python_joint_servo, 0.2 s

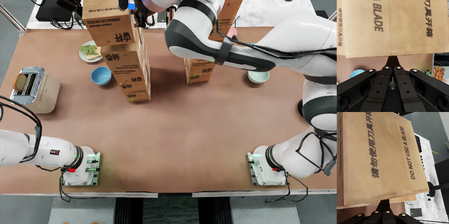R joints 36 18 29 -71 -28 129 -26, 445 141 598, 53 48 -70, 81 -5 58, 0. L joints -9 -6 -2 -84 -29 72 63, 428 312 602, -20 -43 -88, -96 -7 26, 0. Camera -96 15 1025, 36 1 -93, 0 -100 -1
right.servo_j([0.634, 0.316, 0.502, -1.234, -0.492, 2.248, -0.460])
right.gripper.move(0.000)
left.servo_j([-0.158, -0.108, -0.030, -1.458, -0.513, 1.251, 1.099])
left.gripper.move(0.000)

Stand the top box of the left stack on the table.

right.servo_j([0.582, 0.185, 0.533, -1.346, -0.357, 2.256, -0.534])
left.servo_j([-0.192, -0.052, -0.071, -1.322, -0.552, 1.198, 0.980])
